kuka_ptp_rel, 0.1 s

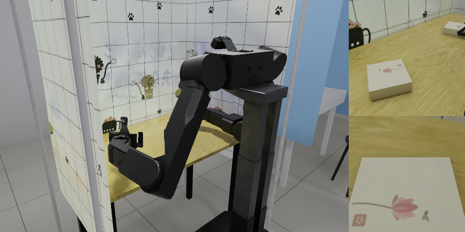R joints -15 4 -4 -75 -4 24 31, 548 -171 21, 81 30 -50, 34 -94 -1, 88. L joints -13 -39 9 95 36 -45 -5, 360 297 126, 74 -65 -17, -66 -75 0, 99. Camera -562 792 598, 72 -60 -34, -64 -77 0

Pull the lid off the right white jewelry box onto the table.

R: PTP_REL {A1 0.12, A2 -0.16, A3 -0.11, A4 -1.66, A5 -0.43, A6 0.00, A7 2.07}
R: GRIP(84.8)
